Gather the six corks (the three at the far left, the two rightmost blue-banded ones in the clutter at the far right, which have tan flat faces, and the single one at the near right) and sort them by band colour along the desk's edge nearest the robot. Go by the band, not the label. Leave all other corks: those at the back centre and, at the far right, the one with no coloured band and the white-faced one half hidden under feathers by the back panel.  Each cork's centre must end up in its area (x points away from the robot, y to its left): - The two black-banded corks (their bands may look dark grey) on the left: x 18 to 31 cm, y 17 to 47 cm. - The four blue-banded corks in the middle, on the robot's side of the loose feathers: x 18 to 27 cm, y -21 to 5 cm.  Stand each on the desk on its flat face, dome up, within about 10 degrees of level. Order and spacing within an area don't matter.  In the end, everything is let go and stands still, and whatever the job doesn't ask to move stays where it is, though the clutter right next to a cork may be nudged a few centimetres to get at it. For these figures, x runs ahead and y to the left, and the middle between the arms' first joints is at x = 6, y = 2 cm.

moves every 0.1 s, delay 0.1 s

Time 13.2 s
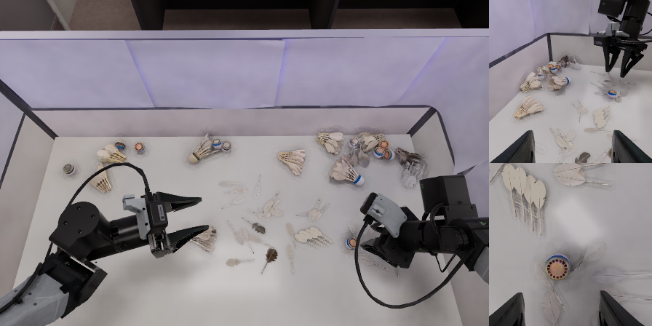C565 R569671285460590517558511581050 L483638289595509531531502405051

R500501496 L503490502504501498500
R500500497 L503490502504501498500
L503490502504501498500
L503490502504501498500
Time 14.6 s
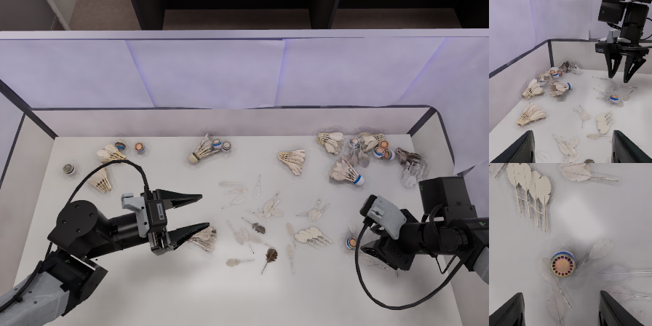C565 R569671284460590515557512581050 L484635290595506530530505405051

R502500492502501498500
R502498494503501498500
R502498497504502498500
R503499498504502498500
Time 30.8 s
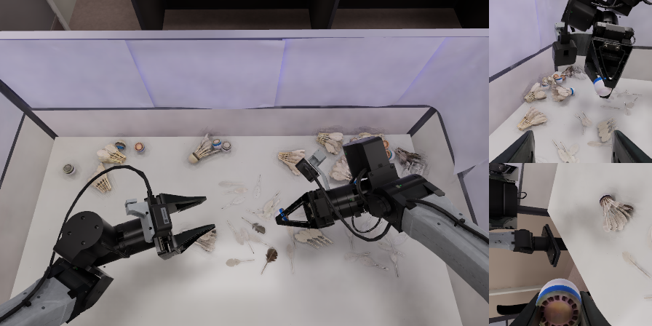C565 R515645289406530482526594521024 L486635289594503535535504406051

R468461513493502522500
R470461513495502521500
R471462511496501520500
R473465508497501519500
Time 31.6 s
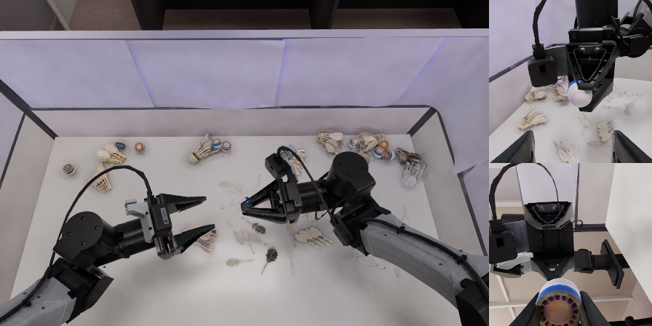C565 R500637292402501483501600499024 L486635289594503535535504406051

R488485504504502508500
R489484505504503508500
R490484505506503507500
R490485504507503506500
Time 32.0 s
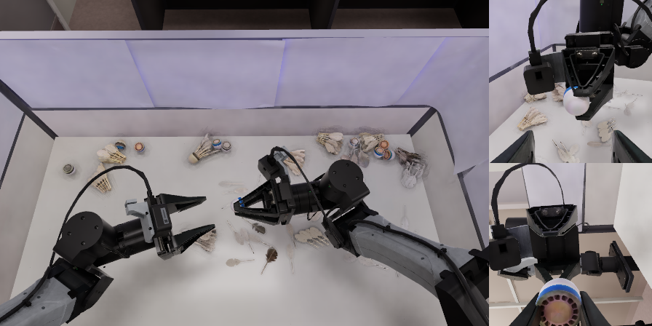C565 R497638292401498483498600495024 L486635289594503535535504406051

R492486504508502506500
R494485504508502505500
R496485505508502505500
R497483505508502505500
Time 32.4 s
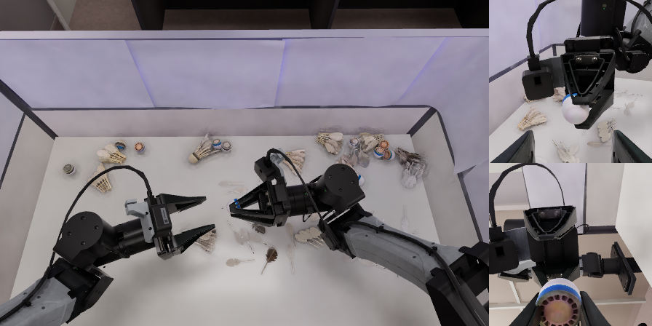C565 R496638292401497484498600495024 L486635289594503535535504406051

R497483505508502505500
R497483505508502505500
R497484505508502505500
R497484505508502505500
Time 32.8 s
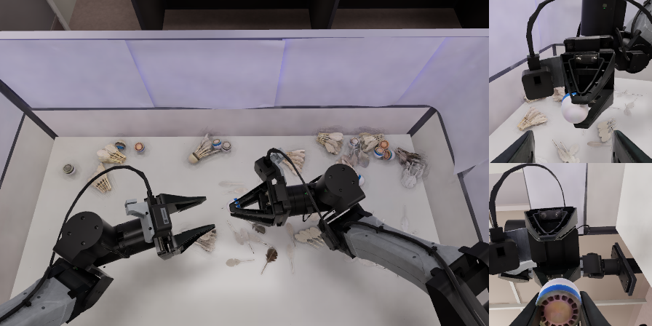C565 R496638292401497484498600495024 L486635289594503535535504406051

R497484505508502505500
R497484504508502504500
R497485504508502504500
R497485504507502504500
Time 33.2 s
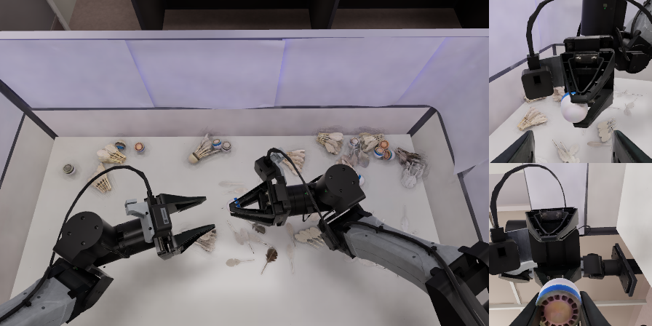C565 R496638292401497484497600495024 L486635289594503535535504406051

R497485504507501504500
R497485504508501504500
R497485504508501504500
R497485504507501504500
R497485504507501504500
R497485504508501504500 L502499501501497499500
R497485504507501504500 L504499502501494498500
R497485504507501504500 L509498506501488497500
R497485504508501504500 L514497508502483495500
R497485504508501504500 L515497512502482495500
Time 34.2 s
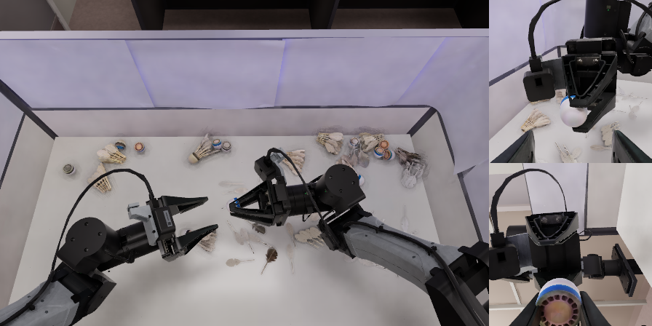C565 R496638292401497484497600495024 L489634289591500541541505409051

R497485504507501504500 L513500515501483496500
R497485504507501504500 L508501517500485497500
R497485504507501504500 L507498516500489497500
R497485504508501504500 L508495513500493497500
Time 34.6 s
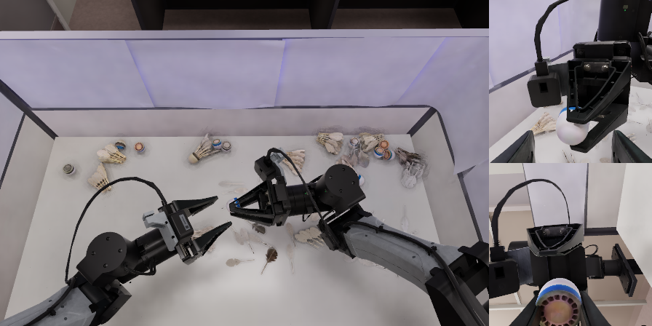C565 R496638292401497484497600495024 L492637291585499552552505415051

R497485504507501504500 L510493512501496497500
R498486503507501504500 L511493509501497498500
R498488503506501504500 L511495507
R498488502506501503500 L511496506
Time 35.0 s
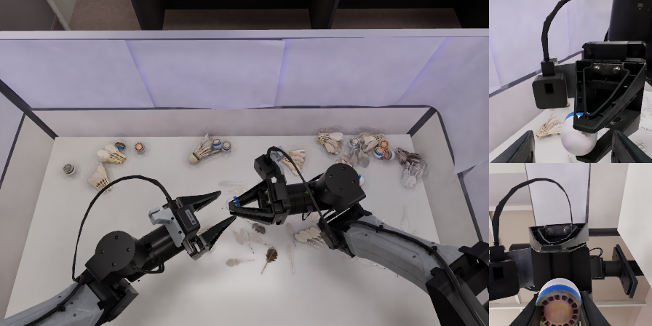C565 R495637292401496484496600497024 L494636293584498555555505416051

R498489503506501503500 L508497506
R498489503506501503500 L506498505
R498489503506501503500 L505498504
R498489503506501503500 L505497504
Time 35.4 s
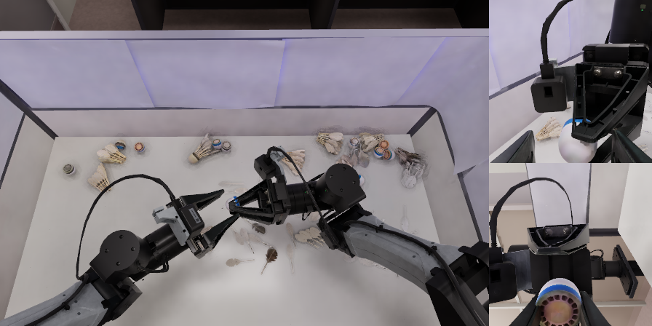C565 R495637292401496484496600497024 L495636293583498555555505417051

R498489503506501503500 L505497504
R498489503506501503500 L505497503
R498491502505501503500 L505498503
R499494501504501502500 L505498503
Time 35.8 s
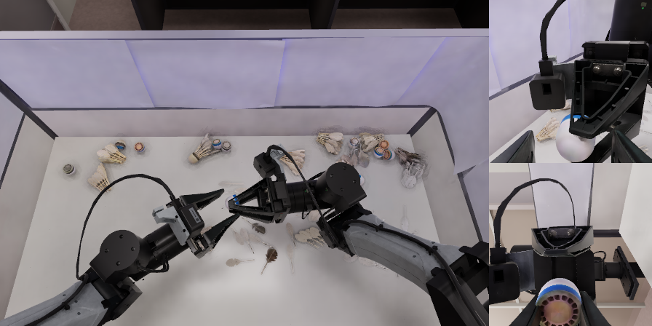C565 R495635293401494484494600500024 L495635294583497555556505417051

R499497500 L505498503
L505498503
L505498503
L505498503
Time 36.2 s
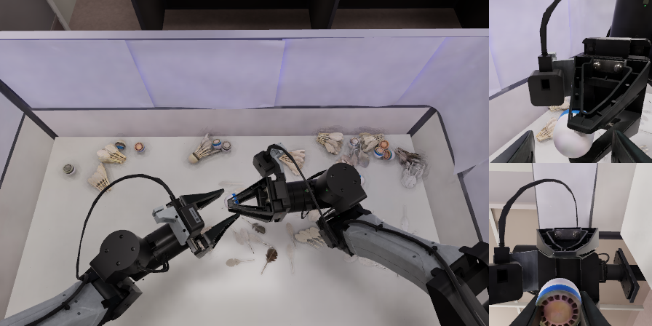C565 R495634293401494485494600501024 L495635294583497555556505417051

L505498503
L505498503
L504499503
L502500502
hold
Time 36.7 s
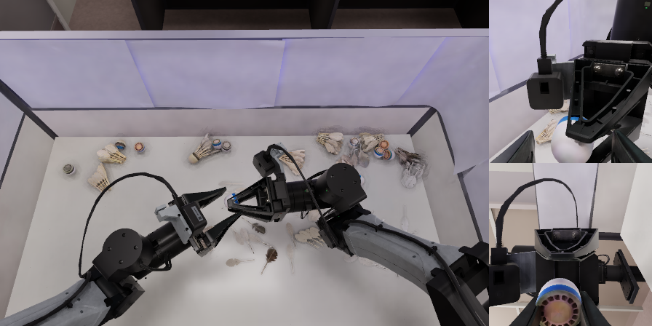C565 R495634293401494485494600502024 L496635294583497556556505417051

hold
hold
L500499500500500500495
L500500500500500500495
L500500500500500500490
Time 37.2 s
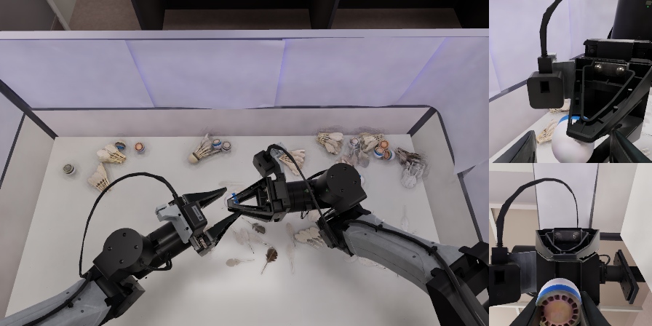C565 R495634293401494485494600502024 L496635294583497556556505417046

L500499500500500500490
L500500500500500500490
L500500500500500500490
L500500500500500500490
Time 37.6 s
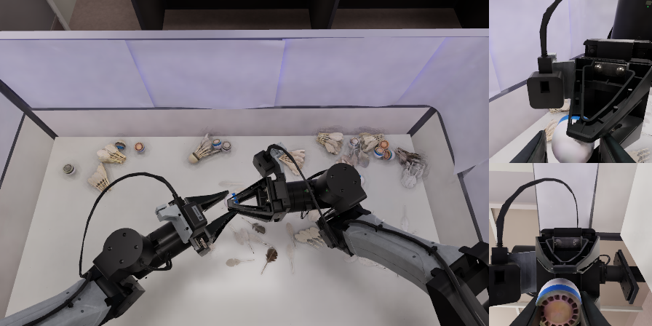C565 R495634293401494485494600502024 L497635294583497555556505417031

L500500501500500500490
L500500501500500500490
L500501501500500501490
L500501500501501501490
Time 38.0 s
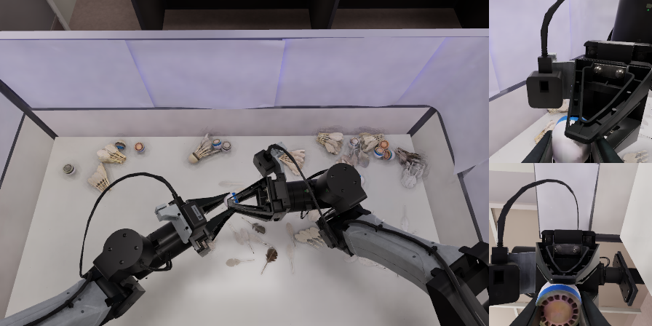C565 R495634293401494485493600503024 L497635294583496556556503417025

L500501500501501501495
L500501501501501501495
R501500499499500500521 L500501501501500501495
R501500499499500500521 L500501501501500501505
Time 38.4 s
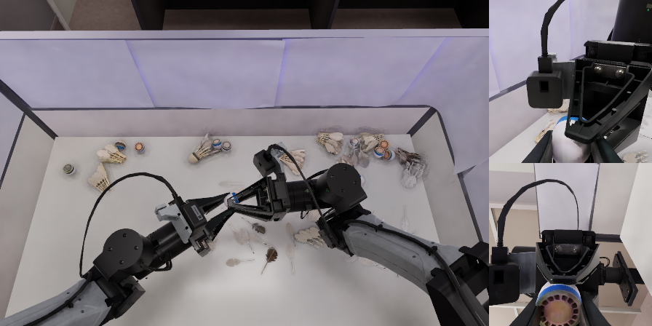C565 R495634293401494485493600502031 L497635294583496556556503417025

R501500499499500500513
hold
hold
hold
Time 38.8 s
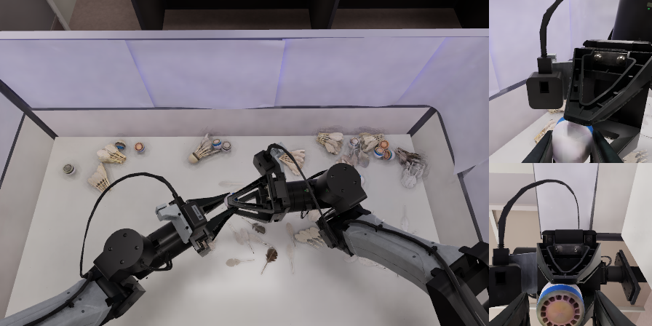C565 R495634293401494485494600500044 L497635294583497556556503417025

R505500500 L497500499
R510501501 L495500498
R524503504503501498500 L493504494499501504500
R535506507505502496500 L492508489497502507500
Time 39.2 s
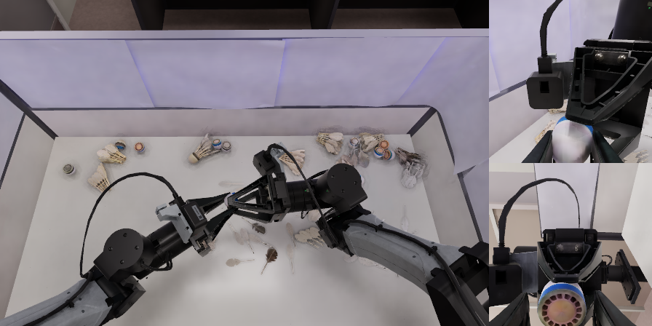C565 R496634293401494485494600501044 L497635294583497556556504417025

R545509512508505492505 L494514485494503512500
R547508513511506490505 L497519482491503516500
R538509509511505489500 L499522482491503517500
R536515508510505487500 L502527482489503519500
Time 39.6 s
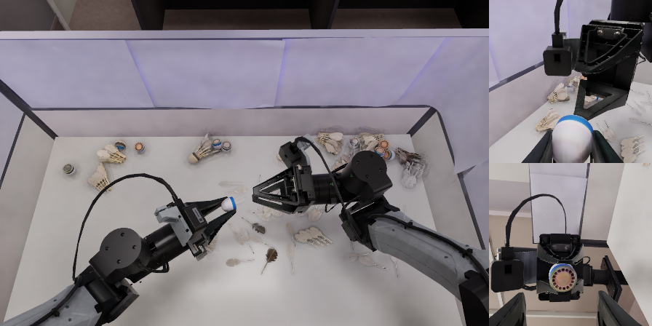C565 R509634300400501493501599511048 L495638291583509555554505416025

R537522509510505484500 L505527481488503521500
R532520508508504486500 L504521484490503518500
R535515510511504484500 L502522482490502519500
R537515510512505482500 L501526481489502521500
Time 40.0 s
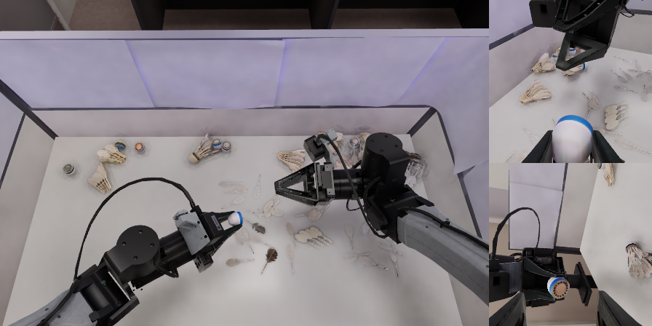C565 R519640304401515500514597519048 L498644287583528549550505413025

R529511507510504485500 L500522484491501518500
R533513506510504483500 L500522482490502519500
R535515506511504480500 L499526480489501522500
R539515510512504477500 L502530476487502525500
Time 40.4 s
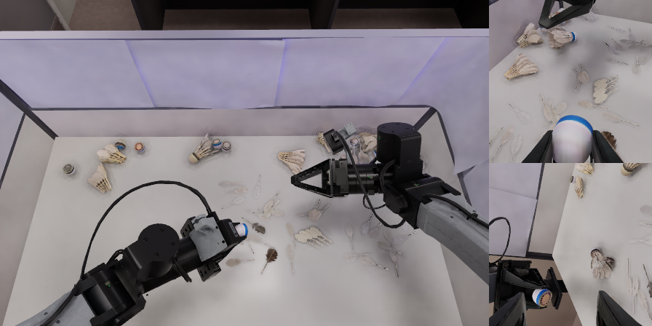C565 R528643308405529507530591529048 L501648282578545544547505412025

R543515511513505475500 L503535473486503527500
R542516509512504474500 L500543472484502529500
R541518507510502473500 L497547471484502531500
R539516507510501472500 L496545470484502531500
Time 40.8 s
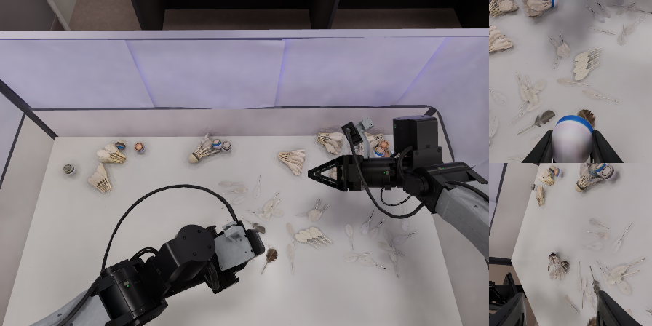C565 R539646314414548518551577538048 L506655275567566534542504409025

R539516508510501472500 L495541469484501531500
R539519507508501471500 L494539468484501530500
R540520507507500471500 L493538466484500530500
R540518508506499471500 L492538465484500531500
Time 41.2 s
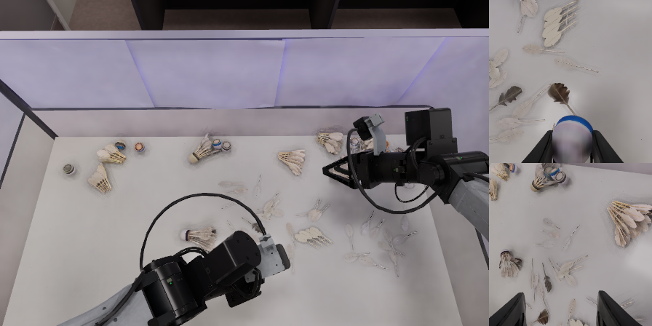C565 R549649318430566527569555546048 L511664267551584521536501407025

R540519509505499471500 L491538464484500531500
R539522508503498470500 L490537464484500531500
R539524507502498470500 L488536464484500531500
R538523507501497470500 L489536470486499528500
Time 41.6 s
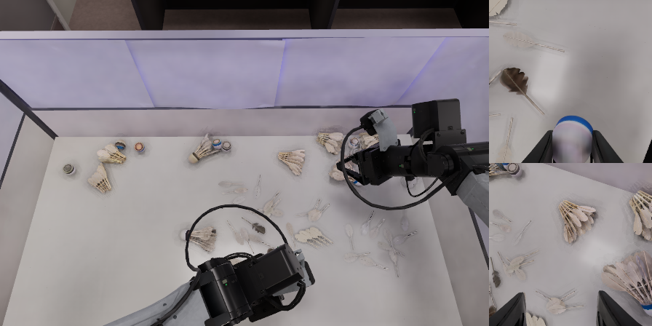C565 R558652323449579534581530551048 L517673259530595508533497406025

R538521506501497470500 L489536475488499525500
R538520507500496470500 L488536483491498519500
R537519506500496470500 L490534490494498514500
R537518506499495470500 L491528493495498510500
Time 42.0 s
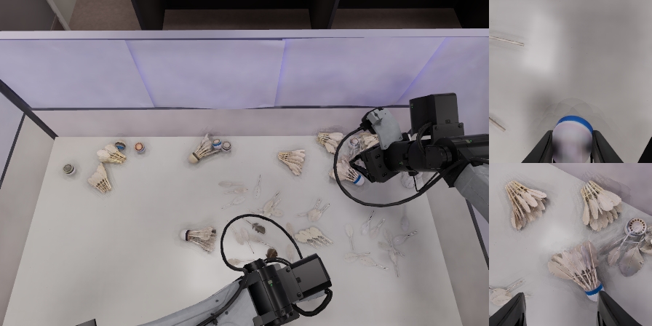C565 R568656327471588538584505554048 L519683255515599501533496406025

R537518505498494469500 L495522495496498507500
R535516505497493469500 L495515495497498506500
R534515505496492469500 L494514495497498505500
R533516504495492470500 L492514495497498506500
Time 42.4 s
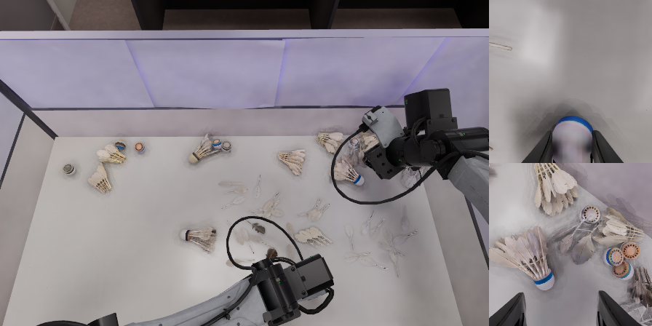C565 R577660331494591540579480558048 L520686255513599500534495406025

R533517504494492470500 L492514494497499506500
R533518503493491470500 L492514494497499505500
R531518503492491472500 L492513494497499505500
R524514501493493478500 L492514494497499505500
